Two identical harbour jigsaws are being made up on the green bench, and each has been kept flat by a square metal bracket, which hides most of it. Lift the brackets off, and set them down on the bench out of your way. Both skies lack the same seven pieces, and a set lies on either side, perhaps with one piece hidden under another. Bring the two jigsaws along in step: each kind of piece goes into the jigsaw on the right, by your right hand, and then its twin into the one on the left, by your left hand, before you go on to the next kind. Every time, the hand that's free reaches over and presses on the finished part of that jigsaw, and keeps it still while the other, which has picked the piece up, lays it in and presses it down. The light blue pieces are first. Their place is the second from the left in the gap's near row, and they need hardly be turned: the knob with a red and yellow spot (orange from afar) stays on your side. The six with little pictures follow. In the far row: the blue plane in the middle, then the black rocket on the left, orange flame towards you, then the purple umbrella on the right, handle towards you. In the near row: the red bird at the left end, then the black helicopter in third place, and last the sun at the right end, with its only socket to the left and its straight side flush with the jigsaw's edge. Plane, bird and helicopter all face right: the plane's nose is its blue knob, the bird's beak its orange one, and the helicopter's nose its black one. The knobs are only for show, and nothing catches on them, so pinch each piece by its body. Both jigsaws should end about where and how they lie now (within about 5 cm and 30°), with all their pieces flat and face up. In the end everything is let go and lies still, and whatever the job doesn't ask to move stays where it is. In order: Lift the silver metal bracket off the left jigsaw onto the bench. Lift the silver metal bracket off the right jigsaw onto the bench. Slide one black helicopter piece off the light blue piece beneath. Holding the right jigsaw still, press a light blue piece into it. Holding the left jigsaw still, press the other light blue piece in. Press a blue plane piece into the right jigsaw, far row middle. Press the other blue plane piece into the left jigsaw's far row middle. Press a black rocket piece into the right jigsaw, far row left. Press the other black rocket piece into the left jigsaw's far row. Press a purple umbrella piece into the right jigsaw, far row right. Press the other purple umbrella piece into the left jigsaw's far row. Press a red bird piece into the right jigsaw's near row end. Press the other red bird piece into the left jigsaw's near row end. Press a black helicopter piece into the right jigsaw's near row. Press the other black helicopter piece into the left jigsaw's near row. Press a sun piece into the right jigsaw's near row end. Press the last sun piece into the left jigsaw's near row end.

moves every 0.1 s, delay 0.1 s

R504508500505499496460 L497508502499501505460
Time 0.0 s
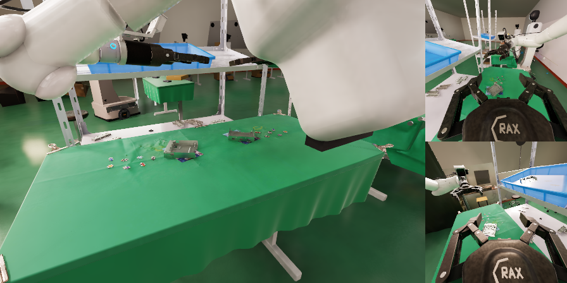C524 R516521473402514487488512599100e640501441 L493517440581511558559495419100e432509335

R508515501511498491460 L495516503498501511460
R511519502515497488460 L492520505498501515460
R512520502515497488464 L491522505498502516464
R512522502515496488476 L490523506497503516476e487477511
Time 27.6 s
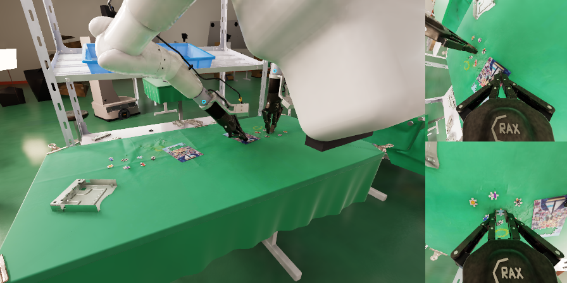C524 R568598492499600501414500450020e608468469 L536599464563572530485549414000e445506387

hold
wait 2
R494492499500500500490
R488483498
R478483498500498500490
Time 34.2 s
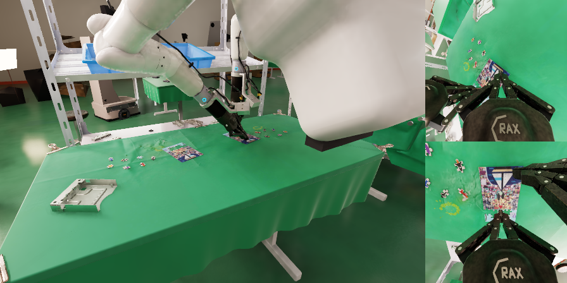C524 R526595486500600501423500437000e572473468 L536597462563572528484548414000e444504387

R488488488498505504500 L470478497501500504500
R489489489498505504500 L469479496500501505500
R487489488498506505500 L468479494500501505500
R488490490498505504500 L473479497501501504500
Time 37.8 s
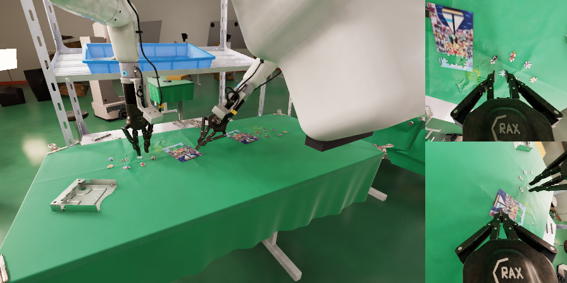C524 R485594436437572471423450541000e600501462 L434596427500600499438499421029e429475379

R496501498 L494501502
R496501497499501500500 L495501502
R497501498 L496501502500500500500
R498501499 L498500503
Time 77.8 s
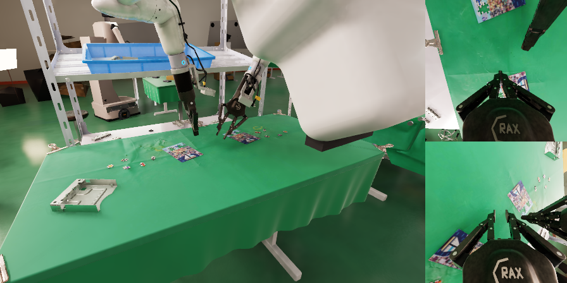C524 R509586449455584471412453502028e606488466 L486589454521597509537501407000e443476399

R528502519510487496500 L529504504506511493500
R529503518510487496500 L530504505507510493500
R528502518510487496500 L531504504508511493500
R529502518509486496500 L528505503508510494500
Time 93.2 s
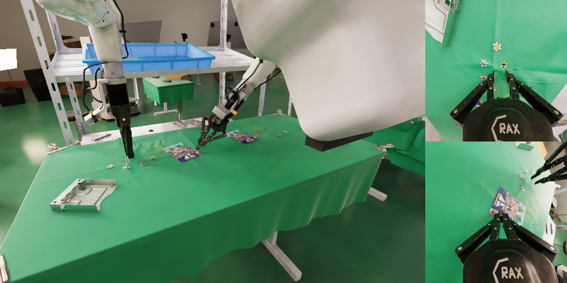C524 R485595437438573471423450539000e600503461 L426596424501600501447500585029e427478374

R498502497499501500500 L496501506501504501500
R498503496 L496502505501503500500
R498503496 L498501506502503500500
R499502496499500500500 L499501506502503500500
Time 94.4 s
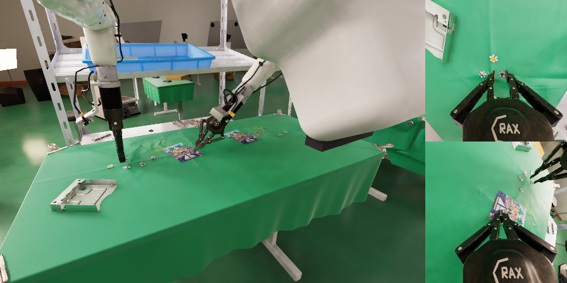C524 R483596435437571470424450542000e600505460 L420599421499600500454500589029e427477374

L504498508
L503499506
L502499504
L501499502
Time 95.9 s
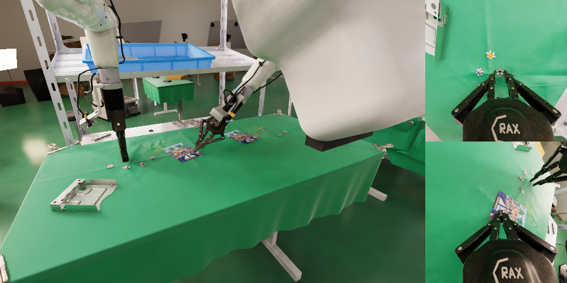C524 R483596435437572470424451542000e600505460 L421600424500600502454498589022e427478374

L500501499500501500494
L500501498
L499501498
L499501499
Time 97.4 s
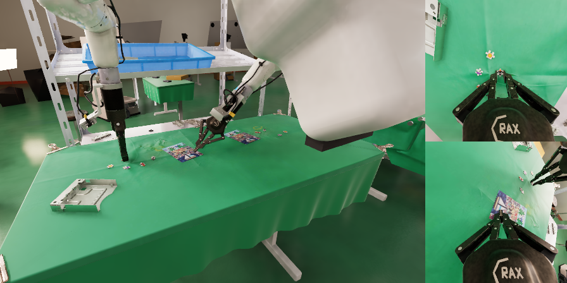C524 R483596435437572470424451542000e600505460 L422600424500600501453499588017e428478375

R500504501 L515482511500489500494
R500503501 L517485514501484500504
R499502501 L518492513501482500500
R499502501 L516496512501482500500
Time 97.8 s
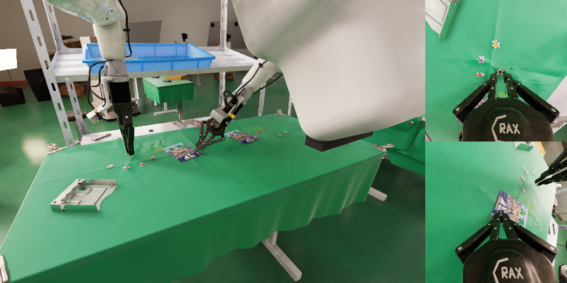C524 R483597435437572470424451542000e599505460 L427595427499600501436499576017e429475378

L514499510500482500500
R500502501 L513500510500482500500
L513500510500481500500
R501502501 L513501509500481500500
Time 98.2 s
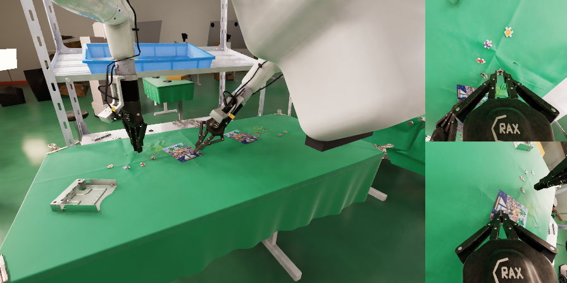C524 R483597435437571470424450542000e599506459 L432594431499600501416499555017e430475381

R501502501 L513501509501482500500
R501501501 L513501509501482501500e505495509
R502501501 L512501509500482501500e506495510
R502501501 L514500511500482500500
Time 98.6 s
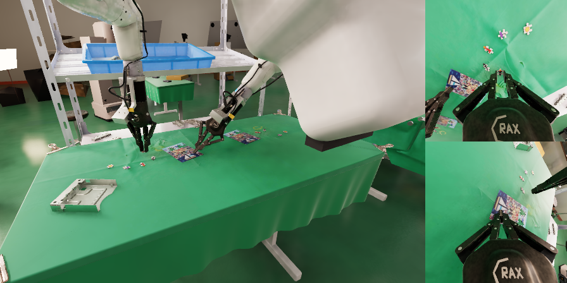C524 R483597435437571470424450542000e599506459 L436595433498600500404498528017e432475384

L514500511501481500500
L514501510501482500500
L513501509500482500500
L513501509500481500500
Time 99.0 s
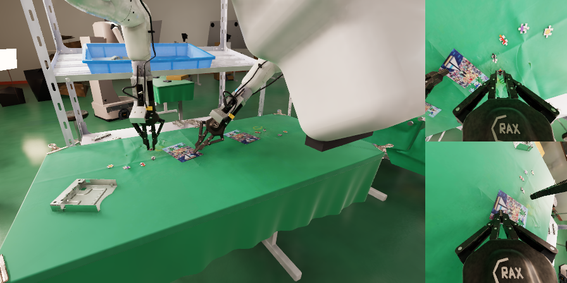C524 R483597435437571470424450542000e599506459 L441596437498600500400498499017e434475388

L514501508500481500500
L514502508500482500500
L513502509500482500500
L513501509500482500500
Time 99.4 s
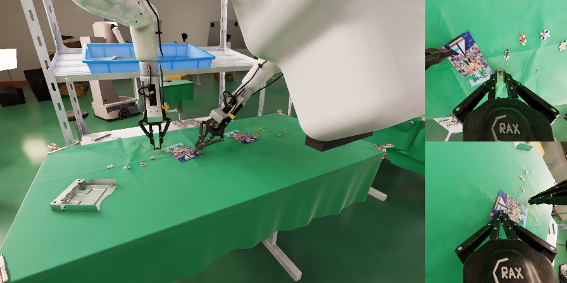C524 R483597435437571470424450542000e599506459 L446596440498600500405498470017e437475392

L514501509500482500500
L515502510500482500500
L510502507500490500500
L509501506501494500500
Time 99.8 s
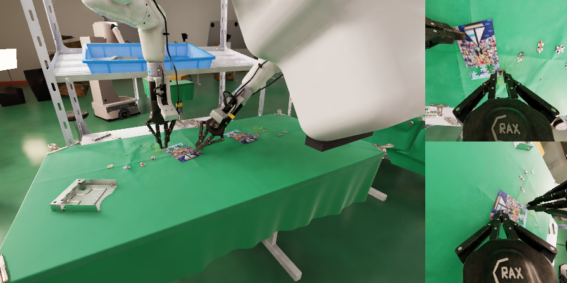C524 R483597435437571470424450542000e599506459 L451597443499600499416498446017e441476396

L508501505500493500490
L508502505500495500490
L507502504500495500504
L507501503500495500500
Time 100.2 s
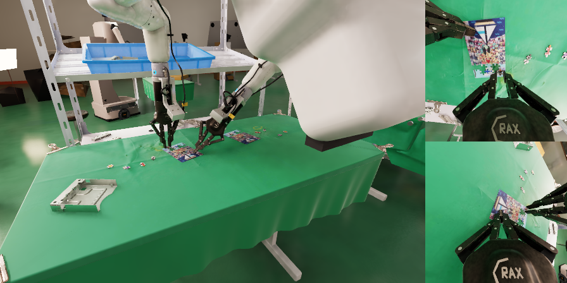C524 R483597435437571470424450542000e599506459 L454597445499600499421499438017e443476398

L505501504500496501500
L504501503500499501490
L503502503500501500504
L501502502
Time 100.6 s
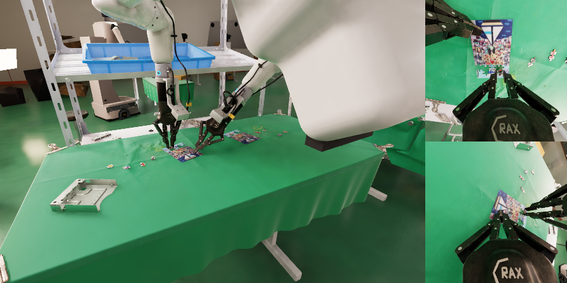C524 R483597435437571470424450542000e599506459 L456598446498600499424498435017e444476399

L501501501
L502500501501500500490
hold
L499500501500500500504
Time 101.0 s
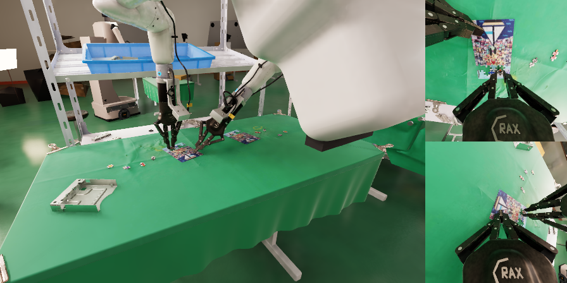C524 R483597435437571470424450542000e599506459 L457599446499600499424499435017e444477399

L498500501
hold
L502500499500500500490
hold
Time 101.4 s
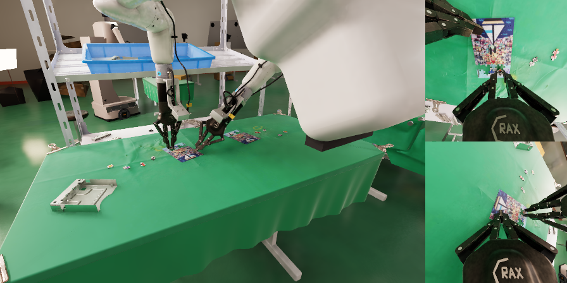C524 R483597435437571470424450542000e599506459 L457599446499600499424499435017e444477400

L499500500500500500504
hold
hold
hold
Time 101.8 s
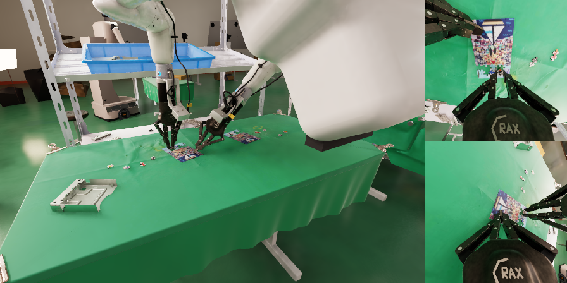C524 R483597435437571470424450542000e599506459 L457599446499600499424498435017e444477400

hold
L500500501
L500500501500500500490
hold
L501500501500500500504
hold
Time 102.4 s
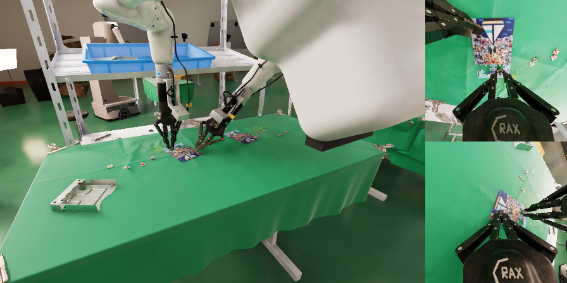C524 R483597435437571470424450542000e599506459 L457599446498600499424498435017e445477400

hold
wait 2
L500500500500500500490
L500500500500500500504
L500500500
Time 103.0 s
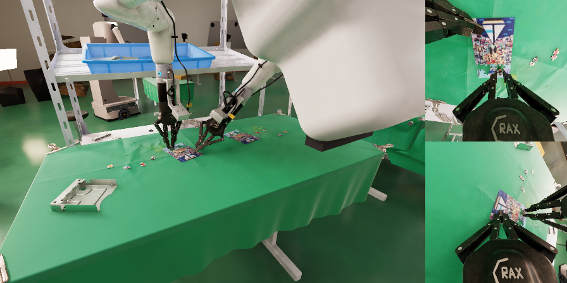C524 R483597435437571470424450542000e599506459 L457599447498600499424498435017e445477400

L501500499
L501500499500500500490
hold
L499500500500500500504
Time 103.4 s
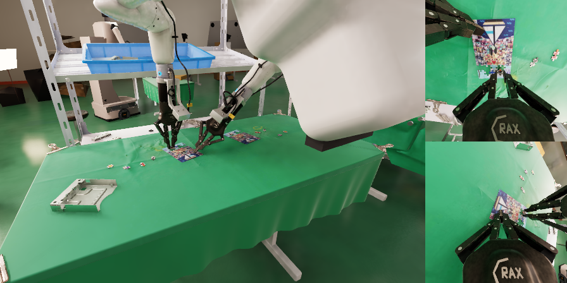C524 R483597435437571470424450542000e599506459 L457599446499600499424499435017e445477400

hold
hold
L500500500500500500490
hold
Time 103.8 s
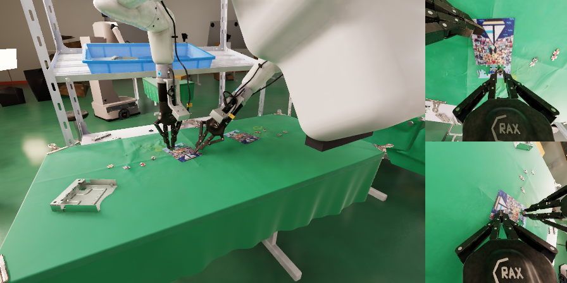C524 R483597435437571470424450542000e599506459 L457599446499600499424498435017e445477400

L500500500500500500504
L500500500500500500514
L500500500500500500507
hold
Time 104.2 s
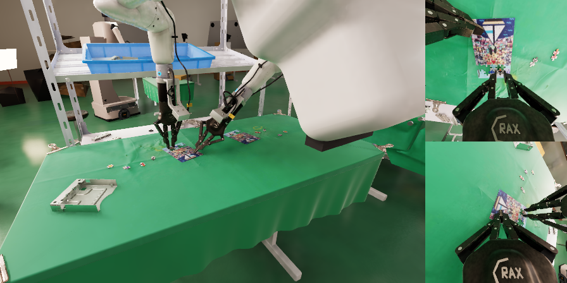C524 R483597435437571470424450542000e599506459 L457599446499600499424498435022e445477400

L500501500
L500502500500500500476
L500502500500500500476
L499502501500500500486
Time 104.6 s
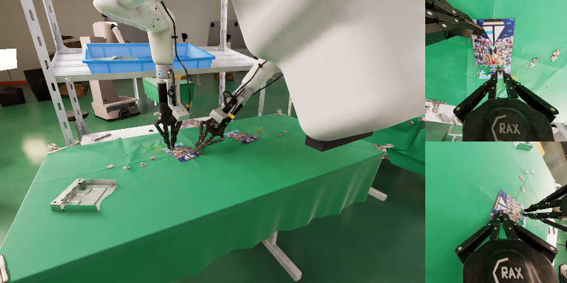C524 R483597435437571470424450542000e599506459 L457599446499600499424498435007e445477400

L499503501
R500501500 L500503501
R500502500 L501502501
L500502501
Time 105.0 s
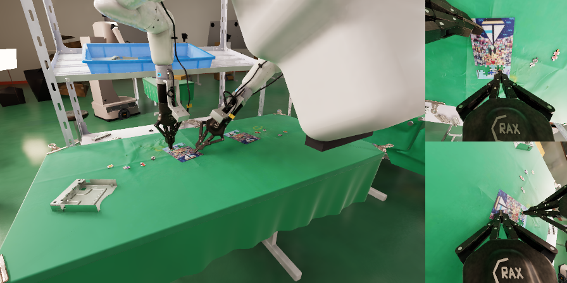C524 R483597435437571470424450542000e599506459 L457599446499600499424498435000e445477400

L500502501
R500501500 L500501501
R500500500 L500500501
L500501502
L500501502
L500501501
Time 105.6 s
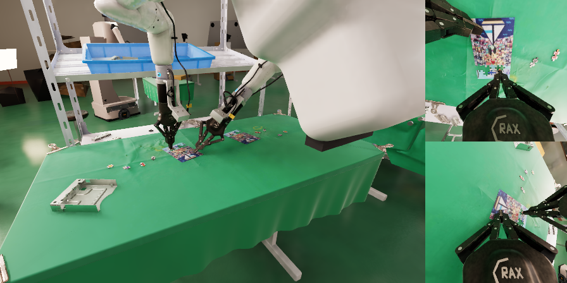C524 R483597435437571470424450542000e599506459 L457599446499600499424498435000e445477400

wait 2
L500497501
L500494501
L497489504
L495486506
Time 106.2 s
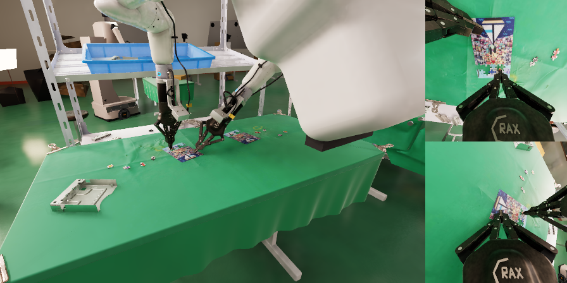C524 R483597435437571470424450542000e599506459 L456598447499600499424498435000e445477400

L495486507
L497488506
L499492504
L500496502
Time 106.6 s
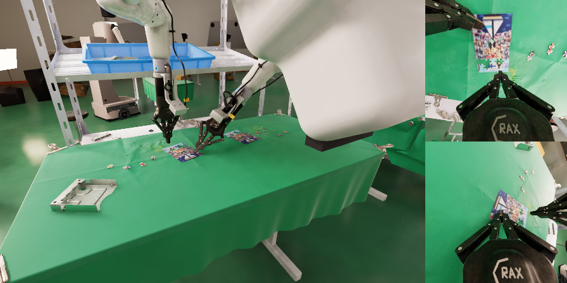C524 R483597435437571470424450542000e599506459 L454594449498600499424498435000e446475401

L502498500
L501498500
L501498500
hold
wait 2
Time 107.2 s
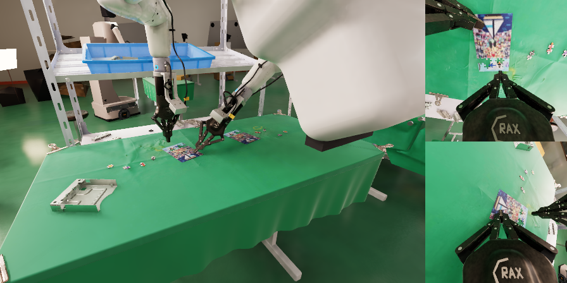C524 R483597435437571470424450542000e599505460 L454593449499600499424498435000e446474401

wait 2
R500493500 L509494502501499499500
R500486500 L518488504502498497500
R508478506502496501500 L519488505502498496500
R514472513504493503500 L513491503501498497500
R516474516503495503500 L511493502501498498500
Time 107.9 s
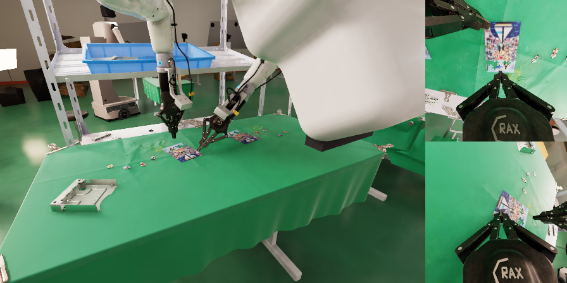C524 R488594436439573469421451537000e602502461 L461590450503600501426503433000e445472400

R517475515504494502500 L513495502502498497500
R518474515505492502500 L514497503502497496500
R514475515505493503500 L511498503501497497500
R515483515507492503530 L515499504501497496500
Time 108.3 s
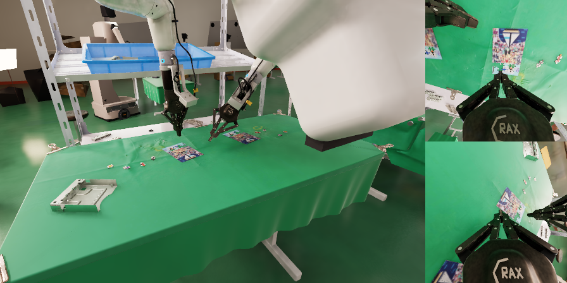C524 R498586441443575467418448524000e608495463 L466588451507600503428507431000e444472399

R518488515510488503530 L520501504502497495500
R518491515512486503523 L521503504503496494500
R515494515512487503506 L519504503502496494500
R515497514512486503500 L519504503502496494500
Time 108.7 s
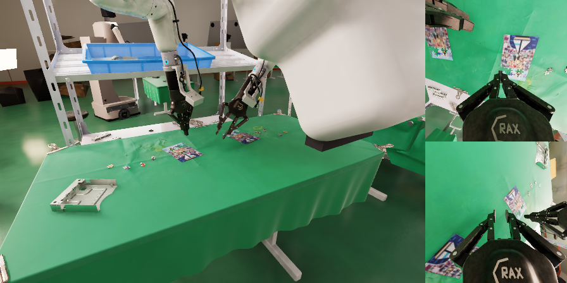C524 R508584446447579468417445501028e611491464 L473588453513599507432514428000e443473398

R514497514512485503500 L521504504502496494500
R514497515512486502500 L521504503502496494500
R514497515512486502500 L520504503501496494500
R514498513511485503500 L520504503501496494500
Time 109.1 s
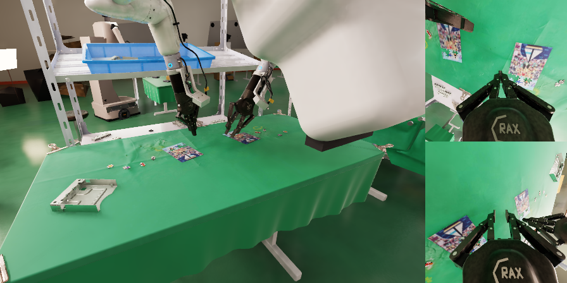C524 R517585451453584471420446473028e614488464 L482589454521597510438521425000e441476396

R515498513511484502500 L520504504502496494500
R515498514511485502500 L521503503502496494500
R513498515511485502500e504498499 L520504503501496494500
R515499513510484502500 L520504504501496494500
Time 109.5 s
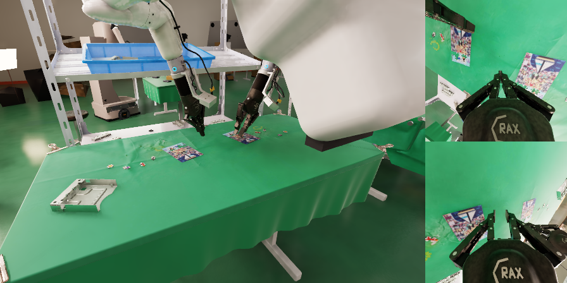C524 R526587456460588474431452446028e615486464 L490590456528595514444528422000e440479394

R513498512510483502500 L520504504501496493500
R515499513509484501500 L520503503501496493500
R514499514509484501500 L520504503501496494500
R514499514509484501500 L521504503501496494500
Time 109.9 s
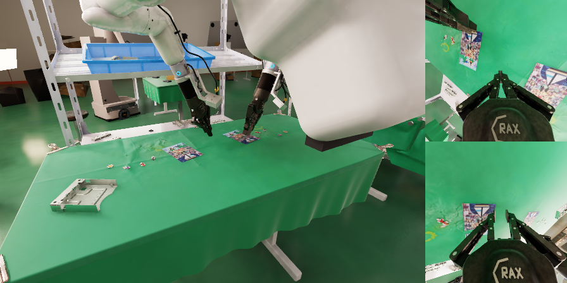C524 R535588460466591477447461425028e617485464 L498591457536592517451534419000e439483393

R514499514509483501500 L521504504501496494500
R514499513508483501500 L519504504501496494500
R514500513508483501500 L520504504501497494500
R514500514508484501500 L520504503501497494500
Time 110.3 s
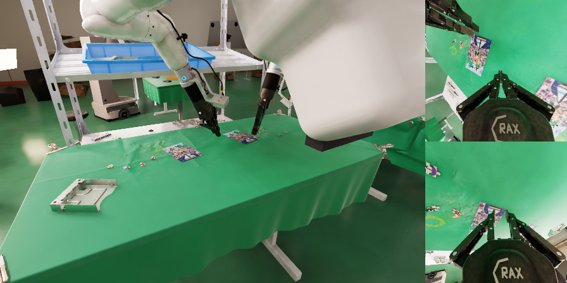C524 R544589464473594480469471409028e618483464 L507592459542588520458539418000e439487391

R514500514508483500500 L521504503501496493500e502518494
R514499513507482500500 L520504503501496493500e502519494
R513499513507482500500 L519506502500496494500
R514500514507483500500 L520505502500497494500
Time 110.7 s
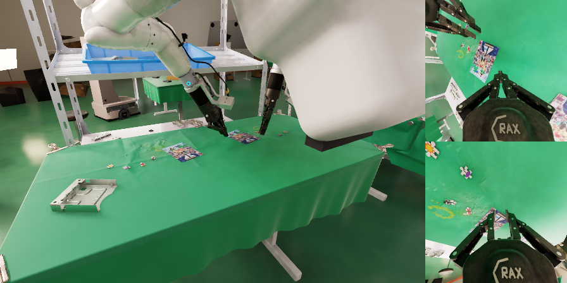C524 R554591469480597483493482402028e619482463 L515593461549584524467543416000e440493389

R514500513507482500500 L521503504500497493500
R514500513506482500500 L521504504500497493500
R513500513506482499500 L522504503500497493500
R513501514505483499500 L522504503500497493500
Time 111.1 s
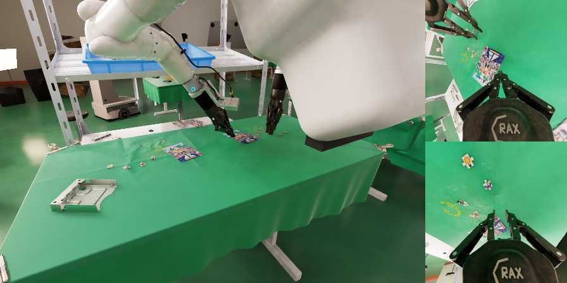C524 R563592473487598487520490402028e621480463 L523594462556579526474546415000e441499388

R513501514505482499500 L522504503500497493500
R513501514505483499500e501490501 L520505503500497495500
R510501512504485499500e501490501 L518505502500498496500
R504500509503489500500 L514505501500499497500
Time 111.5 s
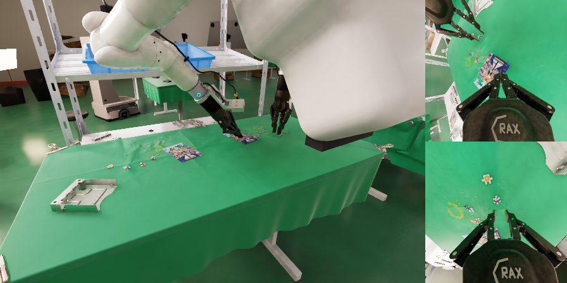C524 R572594478494599491544494410028e621478463 L531596464561574529482548414000e443504387

R501500508503493501500 L510505501
R499501508502495501500 L507503502
R498501506502496501500 L506502501501500499500
R497501505501497502500 L504503500
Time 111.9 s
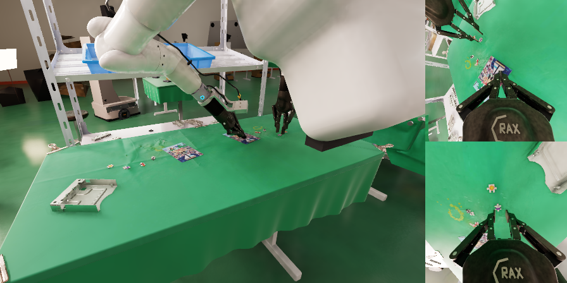C524 R577595480497600493553496415028e622477463 L535597464562572529483549414000e445506387

R496501504501497502500 L503503500
R496501505501498502500 L503503501500499499500
R496501505502496502500 L504503501
R495501504 L503503500
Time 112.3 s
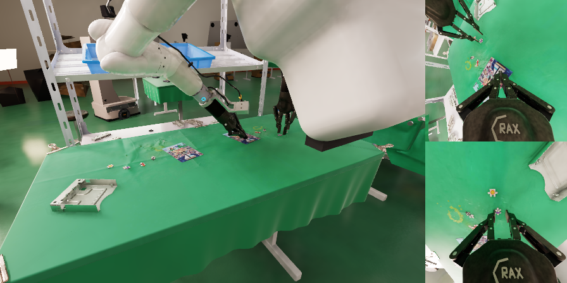C524 R579596481498600494557497418028e623477463 L536597464563572530484549414000e446507387

R492499502e498495501
R490498501e497495502
R488497502
R488498501
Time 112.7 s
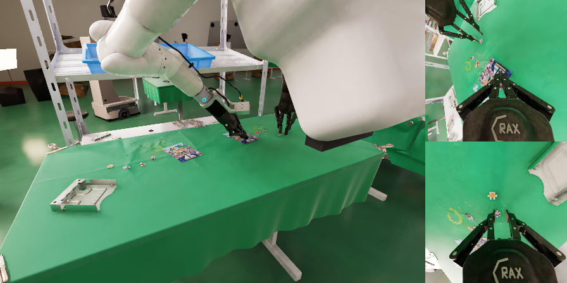C524 R581596482499600495558497418028e624476462 L537598465563571530485549414000e446508387

R488498501
R492499501
R495499501
R497499501
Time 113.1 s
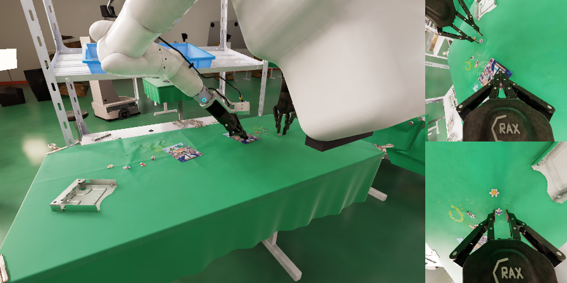C524 R579596482497600495558498418028e624476462 L537598465563571530485549414000e446508387

hold
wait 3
R499503500
R499505501
R501506500
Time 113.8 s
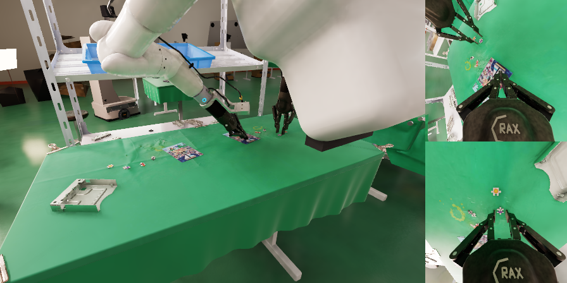C524 R577596482496600496558499418028e623476463 L537598465563572530485549414000e446508387

R502505500
R502504500500501499493
R502503500500501499493
R502502500500500499488
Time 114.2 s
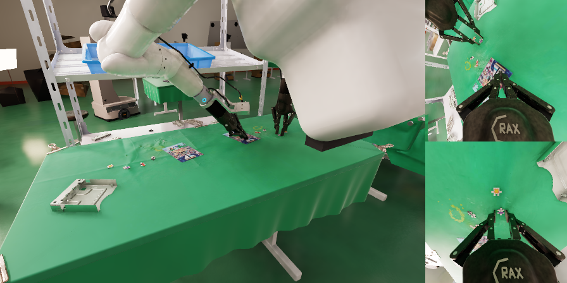C524 R577598482496600496557499418025e623477463 L537598465563572530485549414000e446508387

R503501500500500499491
R503501500500500499494
R503501500
R503501500
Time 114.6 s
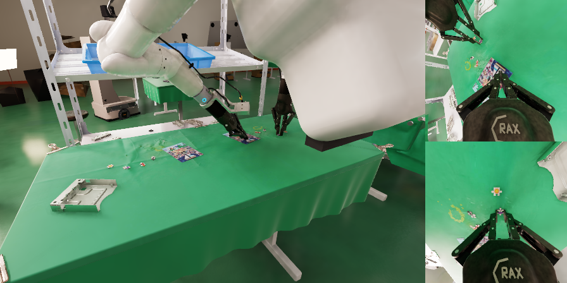C524 R577598482496600496557499418017e622477463 L537598465563572530485549414000e446508387

R502501500
R502500500500500500507
R502500500
R502501500
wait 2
R494492501500503500490 L500501500
R488483502500505500490 L500502500
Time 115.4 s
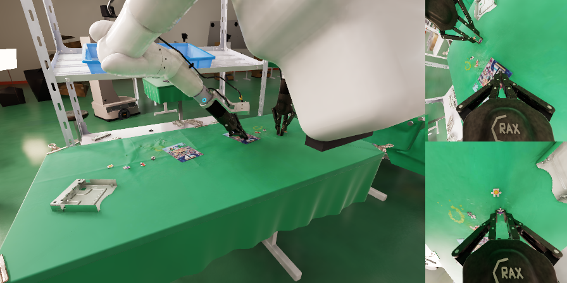C524 R578598482497600496556498417017e622477463 L537598465563572530485549414000e446508387

R477481504500510500490 L500503500
R470485504500514501490 L500503500
R470492504501516501490
R474496504501517500490 L501501500
